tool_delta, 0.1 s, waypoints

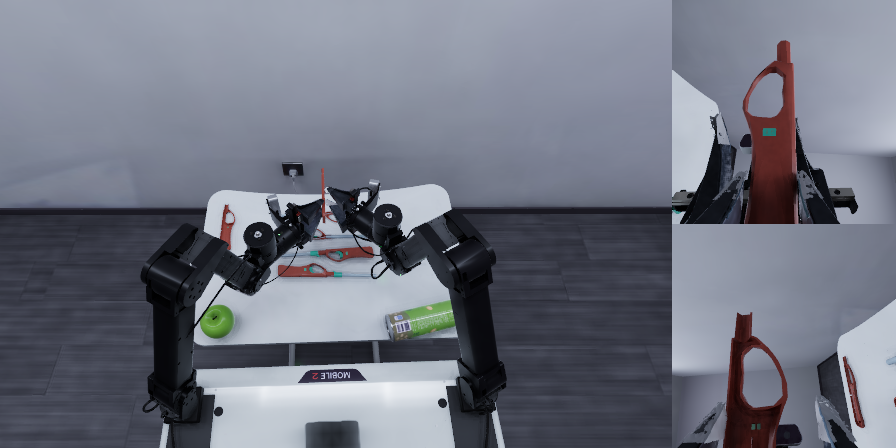R -21 825 552, -73 5 68, 1 100 -7, 55. L -45 812 510, 68 3 73, -1 -100 5, 29. Camera 996, -1 87 50, 100 1 0

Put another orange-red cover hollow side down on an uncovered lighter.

R503501475501492486501 L504490497500491512486
